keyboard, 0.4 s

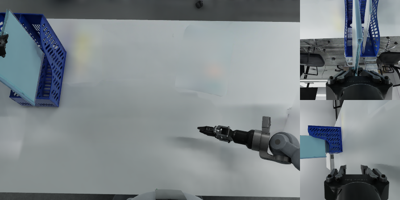R 197 1118 227, -90 34 26, 33 94 -9, 40. L -436 800 449, 5 66 75, -100 0 6, 7. Camera 1249, 0 96 30, 100 0 0

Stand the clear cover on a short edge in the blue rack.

L> d3 f6 w51 x7
